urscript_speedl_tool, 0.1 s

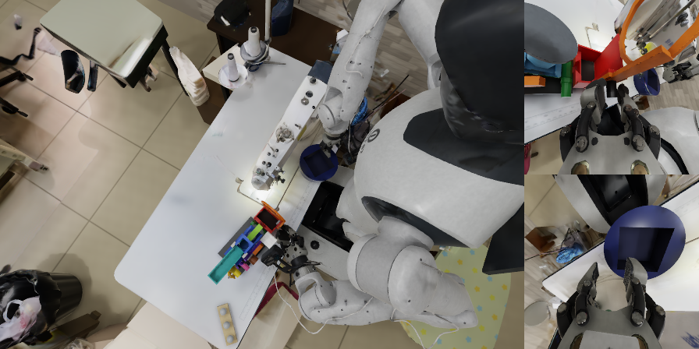R 269 916 327, 19 97 -17, -87 8 -49, 47. L 81 901 22, -34 43 84, 59 -60 54, 18. Camera 1017, 0 97 24, 100 0 0

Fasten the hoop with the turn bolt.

speedl(in_tool([0.000, 0.000, 0.000, 0.00, 0.00, 0.00]), a=5) # right
rq_move(153) # right
speedl(in_tool([-0.013, 0.014, 0.005, 0.38, -0.07, 0.60]), a=5) # left
rq_move(255) # left
